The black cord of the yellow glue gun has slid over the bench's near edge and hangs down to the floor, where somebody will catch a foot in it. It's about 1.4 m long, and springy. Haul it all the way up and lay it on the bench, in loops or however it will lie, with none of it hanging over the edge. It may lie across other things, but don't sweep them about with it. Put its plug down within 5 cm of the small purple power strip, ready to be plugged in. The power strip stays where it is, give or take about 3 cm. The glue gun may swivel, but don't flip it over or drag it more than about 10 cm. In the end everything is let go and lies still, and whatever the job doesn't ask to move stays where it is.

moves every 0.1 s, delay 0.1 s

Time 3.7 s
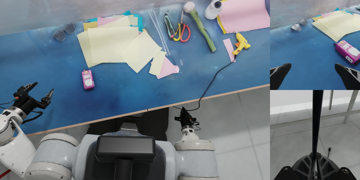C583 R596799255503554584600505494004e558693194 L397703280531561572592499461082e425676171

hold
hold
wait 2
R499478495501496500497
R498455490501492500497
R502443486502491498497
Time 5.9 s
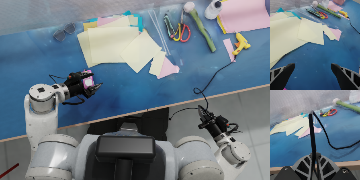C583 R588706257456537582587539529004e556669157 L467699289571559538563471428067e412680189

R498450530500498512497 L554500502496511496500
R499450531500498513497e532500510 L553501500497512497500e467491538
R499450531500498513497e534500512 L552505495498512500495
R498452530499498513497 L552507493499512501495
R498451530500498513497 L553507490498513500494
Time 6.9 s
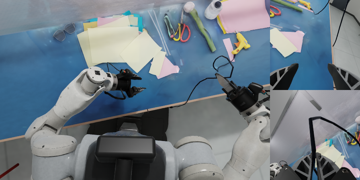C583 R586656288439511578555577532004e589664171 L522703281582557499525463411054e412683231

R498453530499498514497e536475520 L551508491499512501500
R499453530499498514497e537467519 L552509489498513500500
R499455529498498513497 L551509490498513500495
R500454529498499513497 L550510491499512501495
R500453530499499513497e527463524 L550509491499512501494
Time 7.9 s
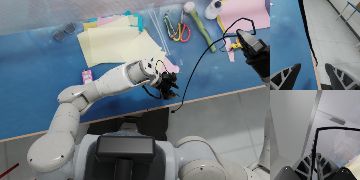C583 R584620310435490575520593530004e613642187 L562708272576558471494461408046e441679260

R501498500
R501498500
R501498500
hold
hold
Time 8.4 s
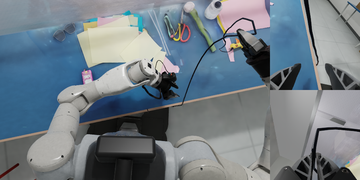C583 R584620310435490575520593531004e613642187 L561708272576558471495461408046e441679260

hold
hold
hold
hold
hold
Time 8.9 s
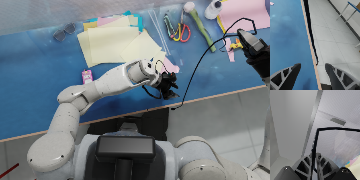C583 R584620310435490575520593531004e613642187 L561708273576558471495461408046e441680258

hold
hold
L506511492497494498500
L513523483495488496500
L517527475493487494494
L519524479494487494494
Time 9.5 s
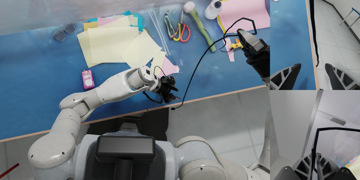C583 R584620310435490575520593531004e613642187 L565716267582553479505455411044e442686251

L521522485497492497494e509511480
L523519487499497499500e514503495
L521514494
L519512496
L511506499500500500461
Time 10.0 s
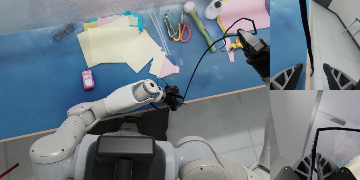C583 R584620310435490575520593531004e613642187 L576725261585550484511453413038e447690242

L504502500500500500461
L501499502500500500475
L501498502500500499495
L501498501
L501498501
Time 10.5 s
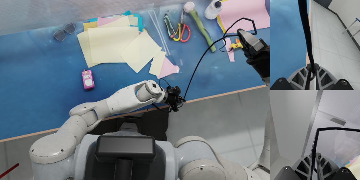C583 R584620310435490575520593531004e613642187 L577726261585550483511452413004e449690242

hold
hold
hold
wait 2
R501509500496501496497 L486482499501503505497
R501517499492503492497 L472464497502505510497
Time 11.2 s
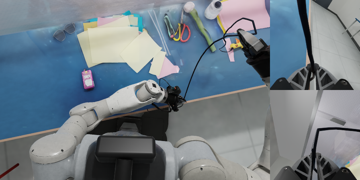C583 R585621310435493576523593528004e613641187 L574725261583553481511452413004e447688246

R500519497491503491497 L469451499504506510497
R499519496491503491497 L470452496504506510497
R500520497490503491497 L468455498504506511497
R500519497490503491497 L463456496505507514497e474431572
R500519497491503491497 L460453496505508515497e479422565
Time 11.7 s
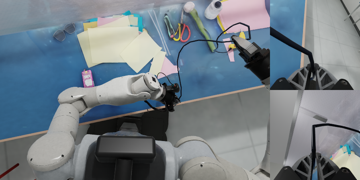C583 R586632309441517579539592509004e612639184 L559703260570567477511457410004e439673263

R499519497491503491497e499503500 L459451496505508515497e483418554
R499520497490503491497e500504501 L460452498506507514497e486418540
R498518497491503491497 L464455499506507512497
R497518497491503491497 L466458499504506512497
R495519496490503491497 L469453500505506511497e490402506
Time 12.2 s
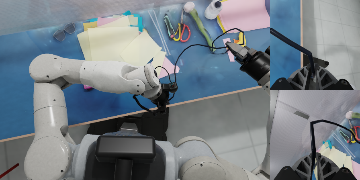C583 R586642308451540578553584490004e612639185 L540679257549583473508465407004e432632281

R494519496490503491497e502504506 L464460501505506512497e488388489
R492519496491502490497e502507509 L462460503505505512497
R490516496492502491497 L459465508504505511497
R489517496490502491497 L456468510504505511497e494408437
R486519494490502493497 L451472515503504508497e485436441
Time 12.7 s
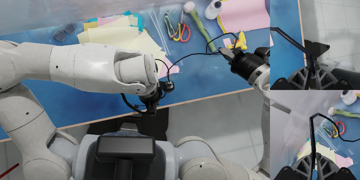C583 R584652306464561571564571472004e614638188 L521660258529592473503471404004e425587270

R483522493490502495497e503504511 L449474517502504504497e475465451
R477526491489501500497e502508510 L448483518500504503497
R470526491490500505497 L449489517500504503497
R468528490490500505497 L450493519500503502497e471506482
R467528488489500505497 L451494520500504502497e478502479
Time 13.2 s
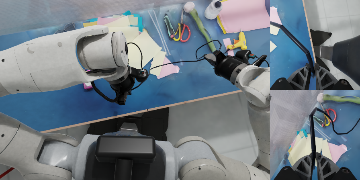C583 R573664303465572560562566457004e616637192 L495651268521594473496473404004e413575252

R465528487488500505497 L451495521499504502497
R466527488489501505497 L451495521499504502497
R466527487489500505497 L451495521500504502497
R466527487489500506497 L452495521500504502497
R466527487488500506497 L460496518500503502497e497495486
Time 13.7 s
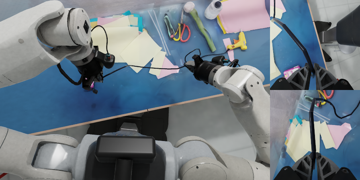C583 R556676298458578547554563444004e618633199 L469649279514595471488472405004e405576244

R466527487488500505497 L467497515e501493488
R467527487489501505497 L471496512500502501497
R466526487489501505497 L472497512500502501497
R478513493493499503497 L485499507
R488504498497499502497e499511509 L495500503
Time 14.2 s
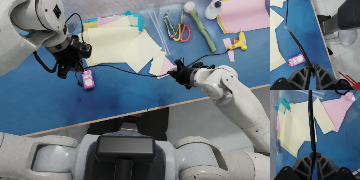C583 R542688293453582533548556432004e619633207 L456647285512595470485472405004e403575240

R495500501
hold
hold
hold
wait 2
R494504498500501500497 L494508506
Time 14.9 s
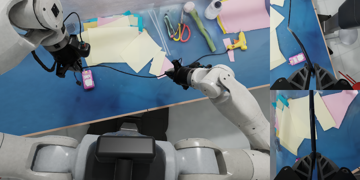C583 R541688293452581533548556432004e618636209 L456647285511595470485472405004e404574241

R488507496500502501497 L489516512
R484509491500501501497e500501504 L487520514
R484510491499502500497e499505504 L488520514e508497507
R482508492 L490523512e510496508
R483507493500501501497 L492524511
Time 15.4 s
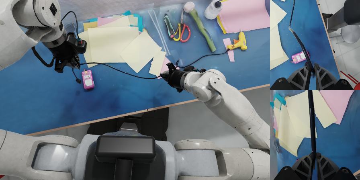C583 R534693291452581535544556430004e618638210 L450657292511595471485472405004e405576244

R484509493500502501497e493531497 L497526508
R484510491500502501497e490539494 L500527506
R483510491500502502497 L502527504
R485512491499502502497 L503528502e506504513
R486513491 L486528496499505503497e502503507
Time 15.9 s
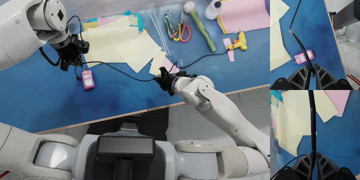C583 R527698288453580537540557428004e615649210 L450670295512595471486473405004e406578249

R487513492499501501497e491522495 L469527490499509505497
R488513492499502502497e490521494 L464528486499509506497
R487514491498502503497 L466529485499509506497
R489516491 L469530482499510505497
R490516492498501502497 L471532480499510505497
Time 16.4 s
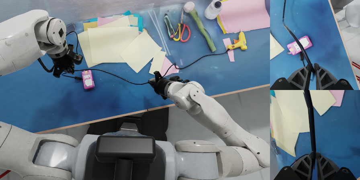C583 R522705285452579538536557426004e611657208 L433684290496595470472470409004e404581250

R492517493498501502497 L473534478498510505497
R493518493498501501497 L475534478498510506497
R493518492498501501497 L475534477498509506497
R492517492498502502497 L475534476498509505497
R493518492498502502497 L475534476498510505497
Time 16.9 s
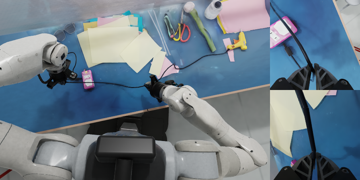C583 R518713283451578538533557424004e609661206 L418701281480594471460466415004e402585252

R493518492498501502497 L476534476499510505497
R494518492498501501497 L478535475499510505497e494516508
R493518492498501501497 L480535473498509506497e494519511
R493518493498501502497 L485535471498509505497
R493518493498501502497 L487535471498509505497
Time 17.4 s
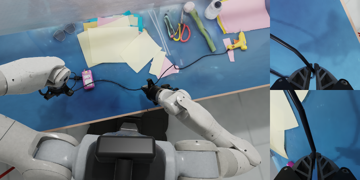C583 R514722280449578537529556422004e606665204 L406719270466591476449461423004e400592257

R494518492498501501497 L490529474498508504497
R493518492498501501497 L493524478499507504497
R496511494e493508493 L497513488499503502497
R498504497e496504495 L500504494
hold
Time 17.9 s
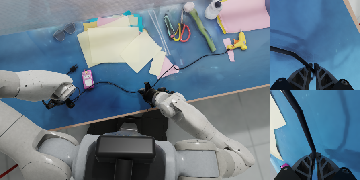C583 R512728277449578536527555421004e603668202 L403729262459588478445456429004e401598262

hold
hold
hold
hold
hold
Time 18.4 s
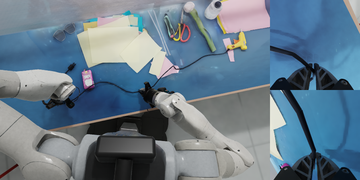C583 R512728277449578536527555421004e603669201 L403728262459588478445456429004e401598262

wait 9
R501500499500500500539 L501499500500500500538
R501499499500500501538 L501498500500500500538
R502496498500500500528 L502496501500500500528
R504495497500500500509 L503494501500500500509
R514481495500500500509 L510480505502497499500
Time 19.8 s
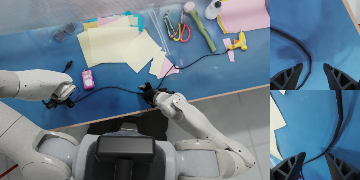C583 R513727277448578536527555421040e605664201 L403727262459588477445456428039e401596260

R525470493500500500508 L516466509503494499500
R531467500505495498511 L516467512506485496500
R532471505509489497507 L513474513508478494500
R534474510512487496511 L508484520509475494500
R534476510512486495508e507465484 L505491528510475495500
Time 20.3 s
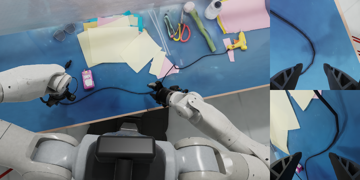C583 R528712279446575539536562431057e615646199 L411714268473593476466468411040e396591249

R533476508511485495511e494498465 L502496531510475495505
R538477513512487495507 L501498532510475494505
R537476515513488496510 L500501532509474494500e482521485
R536476515513488496507 L499502532509474494500e483524486
R523486510507493497505 L499503530509474494500
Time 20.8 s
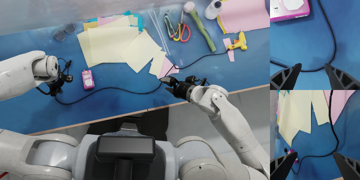C583 R544699283441571538557570458073e613641189 L413713283494599484509485402044e387598241

R509495505 L499503531509475495500
L499504531509475495500
L499504530509475495500
L499504529509474494500
L499504529509474494500
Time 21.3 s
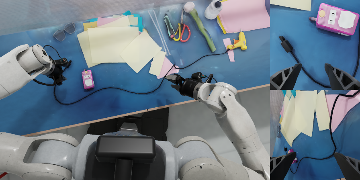C583 R546698284442571539559570460074e613642187 L414714299509600502552497415044e382609237

L498504529508475494505
L498504529508475495505
L497503516505486498500
L498502502501497500500
hold
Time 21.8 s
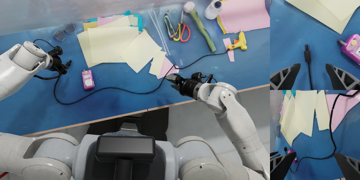C583 R546698284442571539559570460074e613642187 L413715310513598516575501434048e380616236

hold
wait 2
L498513504499495500496
L495524509499491499500
L493530510499492500494
L494530510500493501495
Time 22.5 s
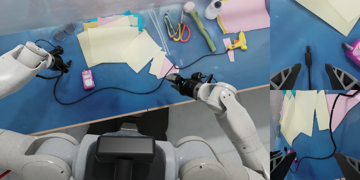C583 R546698284442571539559570460074e613642187 L413723313513598516581499442044e382616241

L497524507500496501500
L498519504
L500514503
L500512502
L500506502500500500460
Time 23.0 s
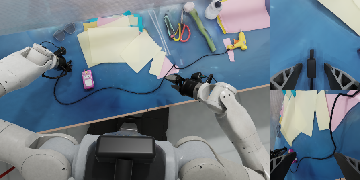C583 R546698284442571539559570460074e613642187 L413732315512598517583499444041e385617248

L499502501500500500460
L500500501500500500472
L500500501500500500486
L500500501500500500486
L500501500500500500486
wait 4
L505492492500506500490
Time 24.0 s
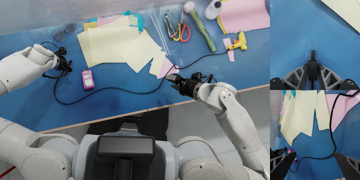C583 R546698284442571539559570460074e613642187 L412733315512598517583499444014e385617247

L509484484500512500490
L514486478500513500490
L516493476501513500490
L518498473500513499490
L518499474500513499490
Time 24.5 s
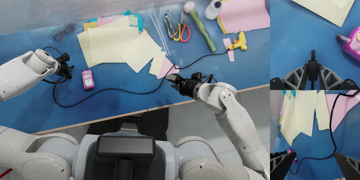C583 R546698284442571539559570460074e613642187 L418729304515598514569500427014e382617240

L518500475500511500490
L518502475500509500490e494510483
L514506482500505500490e496509489
L512509488
L507508493
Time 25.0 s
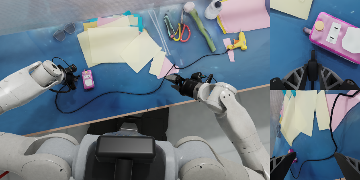C583 R546698284442571539559570460074e613642187 L425731294516598512559500419014e379619235

L506507495
L503504498
L502501499
hold
hold
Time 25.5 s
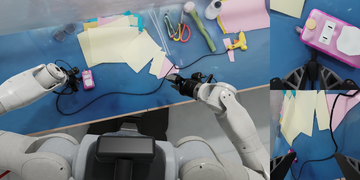C583 R546698284442571539559570460074e613642187 L427733293516598512559500419014e380620236

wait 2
L500499500501500499514
L500499501501500499507
L500498500500500499515
L500497500500500500508
L498494500501500500512
L498491499501500500508
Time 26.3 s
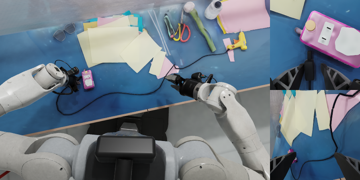C583 R546698284442571539559570460074e613642187 L426731293517598513559500419032e379621233

L498485498500500500507
L498480498
L494469498501500499506
L491461496501500499505
L487458498501499499508
